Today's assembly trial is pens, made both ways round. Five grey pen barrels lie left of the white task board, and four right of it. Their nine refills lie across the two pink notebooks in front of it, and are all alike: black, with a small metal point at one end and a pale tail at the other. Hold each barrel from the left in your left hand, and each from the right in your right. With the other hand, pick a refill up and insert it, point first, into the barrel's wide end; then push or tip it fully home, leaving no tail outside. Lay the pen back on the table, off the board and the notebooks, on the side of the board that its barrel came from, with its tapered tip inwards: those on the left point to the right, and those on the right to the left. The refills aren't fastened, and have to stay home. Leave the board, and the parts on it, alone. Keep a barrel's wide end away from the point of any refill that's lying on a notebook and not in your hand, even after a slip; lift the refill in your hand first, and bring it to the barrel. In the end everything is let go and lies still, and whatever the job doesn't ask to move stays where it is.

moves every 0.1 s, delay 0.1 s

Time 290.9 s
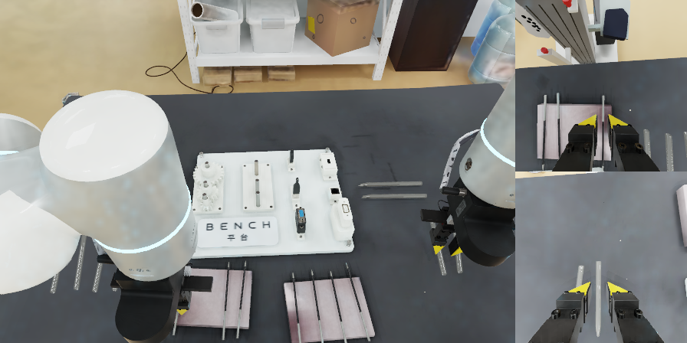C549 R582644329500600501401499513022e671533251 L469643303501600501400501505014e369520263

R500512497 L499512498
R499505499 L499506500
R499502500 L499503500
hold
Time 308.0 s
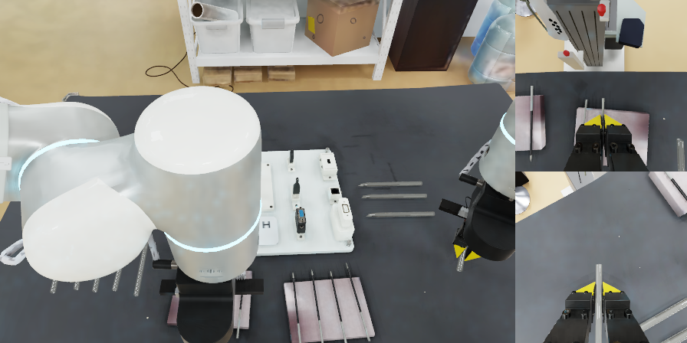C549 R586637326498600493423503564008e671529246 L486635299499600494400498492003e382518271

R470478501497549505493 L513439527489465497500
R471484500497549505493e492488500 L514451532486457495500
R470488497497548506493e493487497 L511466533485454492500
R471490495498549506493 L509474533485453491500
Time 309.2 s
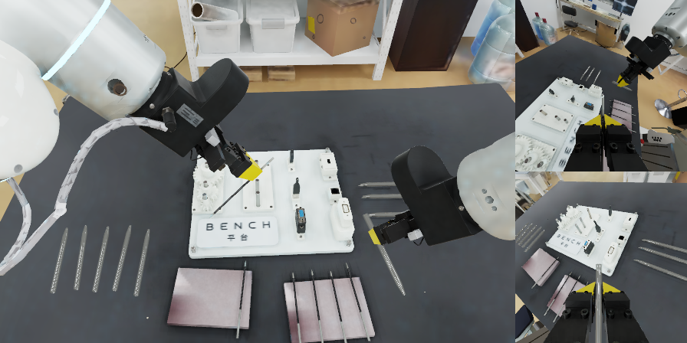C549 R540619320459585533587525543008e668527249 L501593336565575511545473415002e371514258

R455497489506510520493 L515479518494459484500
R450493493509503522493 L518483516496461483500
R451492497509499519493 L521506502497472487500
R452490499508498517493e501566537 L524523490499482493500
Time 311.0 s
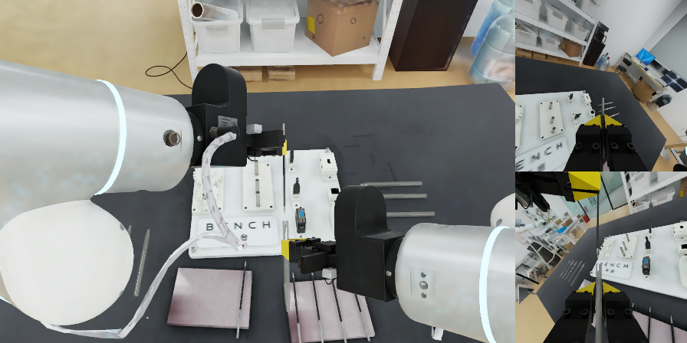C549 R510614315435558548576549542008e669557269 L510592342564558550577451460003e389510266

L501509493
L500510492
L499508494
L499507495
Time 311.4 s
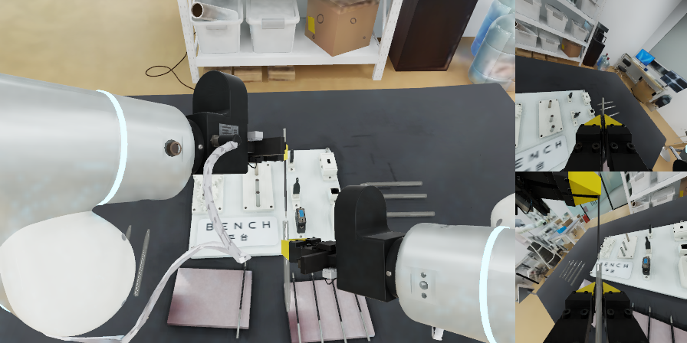C549 R510614315435558548576549542008e669557269 L511594339564558550577451459003e390510267

L499506496
L500506496
L500506495
L500506494
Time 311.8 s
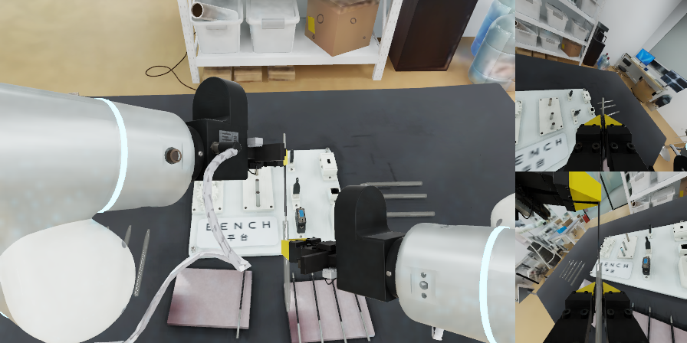C549 R510614315435558548576549542008e669557269 L510595339564558550577451460003e390511267

L500505495
L500504497
L500502499
L500502499
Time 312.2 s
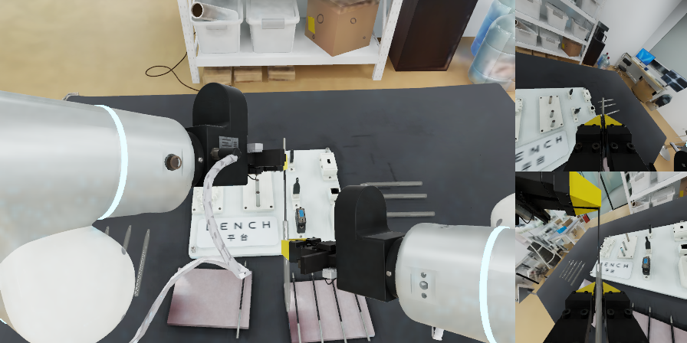C549 R510614315435558548576549542008e669557269 L511596337564559550577451460003e391511268

L500502499
L500502499
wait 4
L500506493
L500512485
L501520476
L501523473
L502522475
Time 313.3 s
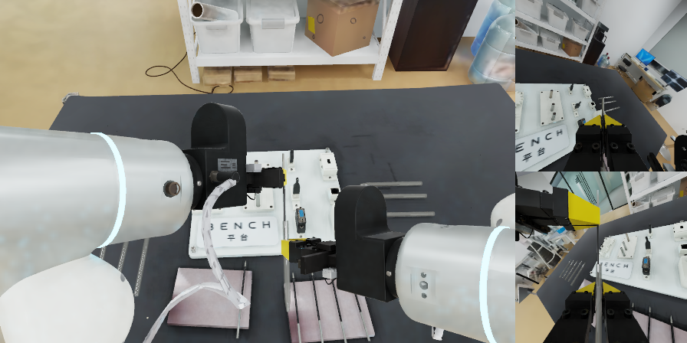C549 R510614315435558548576549542008e669557269 L510601331564558551577451460003e393512270

L502520478
L502511487
L501506494
L501500500
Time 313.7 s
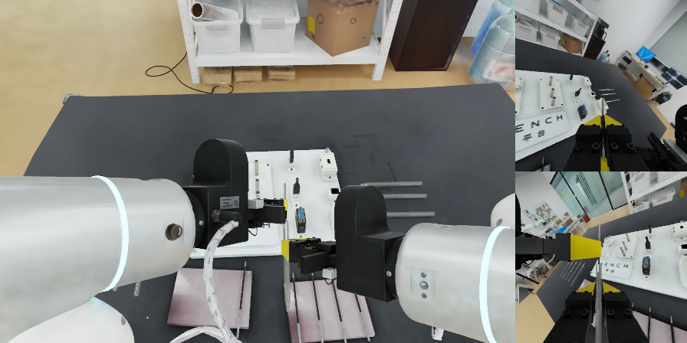C549 R510614315435558548576549542008e669557269 L511606325564559550577451460003e396514273

hold
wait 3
L500499500500499500522
L500499500500499500522
L494497496500502501514
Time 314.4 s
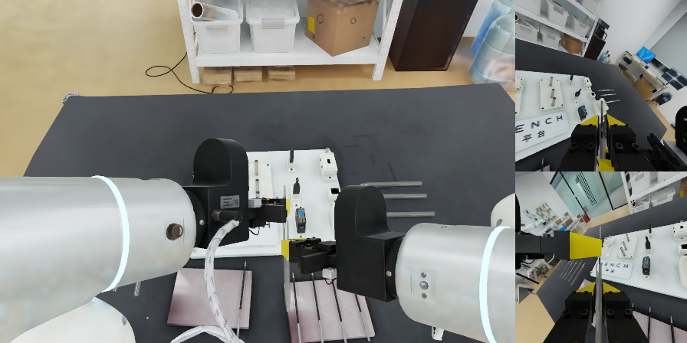C549 R510614315435558548576549542008e669558268 L511606325563559550577451460022e394513272

Re504512499 L488494492500503501500
R509500501499501500493e510510491 L476493493500509504500
R517501499497503500493 L470497493500517507500
R537506503489517496493 L460497505502520508500
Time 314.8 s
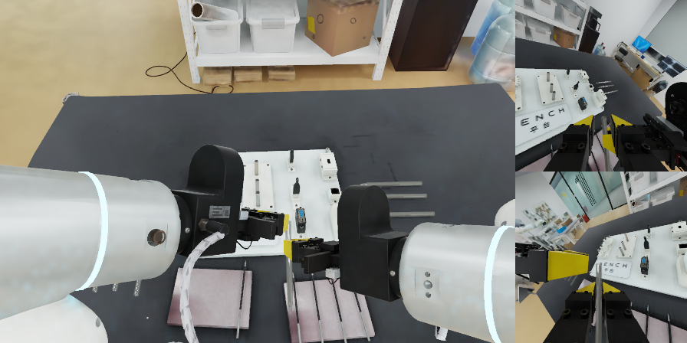C549 R513615315436559548577550541008e671556265 L506608318566565537572457446023e382515266

R551511505481529493493 L458500511503523509500
R553510498476534492493 L454504514506531510500
R548509496473537493493 L451508514508537512500
R546508497474538495493 L449510517509539511500
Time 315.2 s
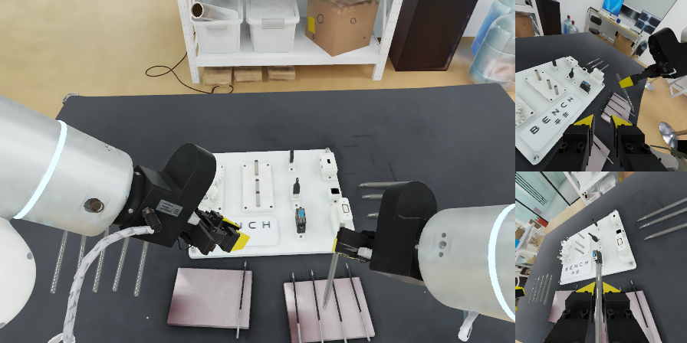C549 R535623318468583546586546477008e673543255 L490615316564576507542472413023e360522255

R545506500476538497493 L452510518510541511500
R548507504478539498493 L454512518510541510500
R550508508480541498493 L457513517511543510500
R553510510481541498493 L460514514511544510500
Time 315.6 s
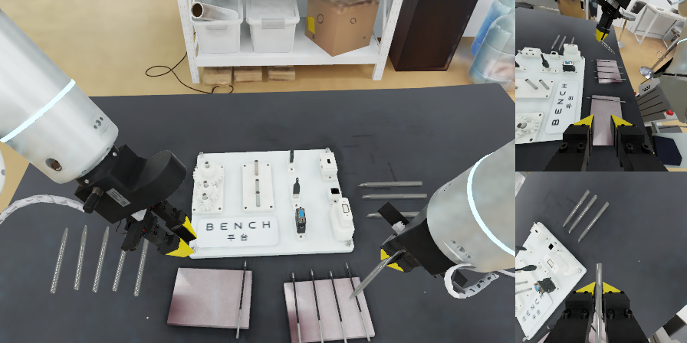C549 R556629317493597524553524419008e672533249 L470622318546586479481487403023e356524254

R554512511482541499493 L463514513512544510500
R546523511485534500493 L466513512514544510500
R539534509488526500493 L468513510516545510500
R525538503492515500493 L470513507517545508500
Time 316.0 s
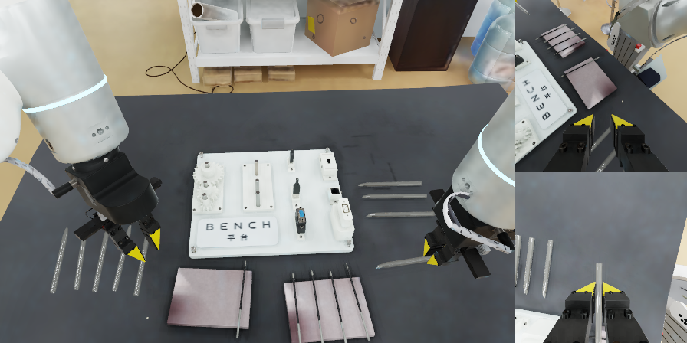C549 R573637321500600505507505400008e672532248 L453630321516596476424496435023e358525257

R513534500495506500493e498506510 L470514504518545507500
R504523497e497502508 L472515500516539504500
R504515497 L476516497514533502500
R500506497 L482516496509520501500
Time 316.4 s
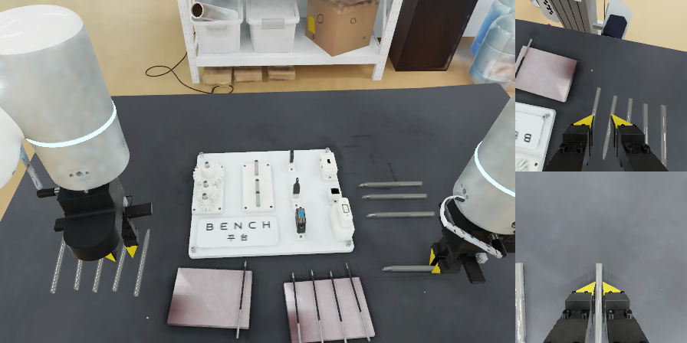C549 R577646322500600501501501400008e673534250 L442636324500600497401500490023e358523255

R499503497 L489515494504510500500
R499502498 L495509497501504500500
R500502498 L497504497
R500502498
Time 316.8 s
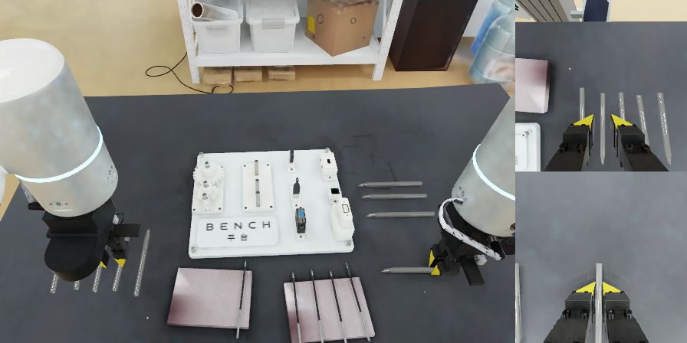C549 R577646321500600501501501400008e672534250 L440640322500600500400500498023e356523252

R500502498
R500502498
hold
hold
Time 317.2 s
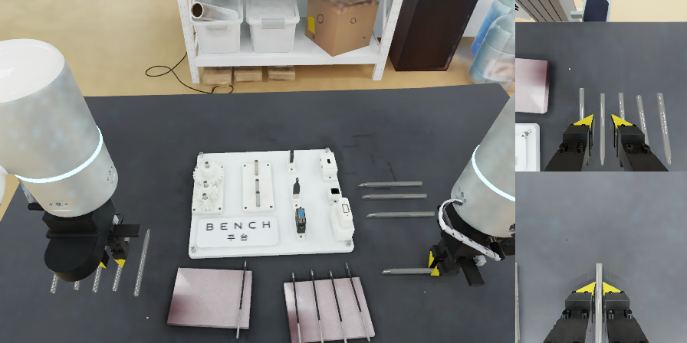C549 R577647321500600500502500400008e672534250 L440640322500600500400500498023e356523252

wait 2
R500500500500500500514
R500500500500500500509
R499491500500498500506
R498482499500495500500
